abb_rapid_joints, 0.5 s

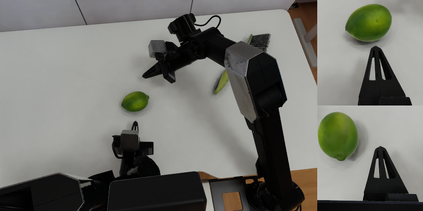R joints 24 137 -108 35 55 -56, 391 -5 63, -11 86 -51, 99 9 -8, 0. L joints -75 113 -28 -50 64 -32, 233 42 57, 95 -12 -30, -13 -99 -1, 0. Camera 66 -7 673, 34 -4 -94, -11 -99 0
T_ROB_R: MoveAbsJ [24.2,137.1,-108.0,35.0,55.3,-56.3], vmax, fine, tool0;
T_ROB_R: g_MoveTo 0.0;
T_ROB_L: MoveAbsJ [-74.6,112.9,-28.2,-50.3,63.6,-31.7], vmax, fine, tool0;
T_ROB_L: g_MoveTo 0.0;

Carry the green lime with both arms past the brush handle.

T_ROB_R: MoveAbsJ [28.2,137.8,-102.5,23.8,53.4,-50.2], vmax, fine, tool0;
T_ROB_L: MoveAbsJ [-72.1,118.0,-25.9,-60.8,61.6,-28.7], vmax, fine, tool0;
